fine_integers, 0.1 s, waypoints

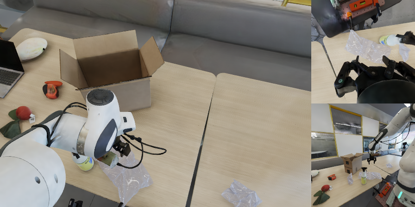R 395 -36 239, -5 6 -100, 38 92 4, 88. Camera 96 -232 1028, 56 5 -83, 10 -100 0
39488,-3617,23920,-5948,-30232,-830,8820

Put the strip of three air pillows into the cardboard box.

43157,-4031,18773,-10016,-28156,-1010,8820
